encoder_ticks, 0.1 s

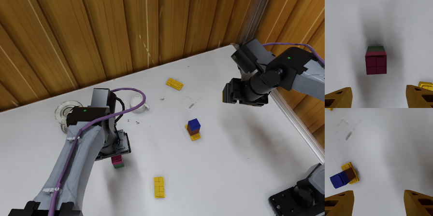R joints 19 85 74 -61 4 42, 309 -215 175, 31 3 -95, -38 -91 -16, 49. L joints -22 98 76 -62 0 -15, 307 184 119, 10 -5 -99, -12 -99 3, 50. Camera 5 145 803, 49 -19 -85, -36 -93 0
2265,3017,2889,1357,2092,2526,49,1794,3161,2915,1342,2051,1874,50

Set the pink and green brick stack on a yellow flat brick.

2190,2953,2871,1332,2048,2506,49,1788,3173,2879,1381,2035,1864,49
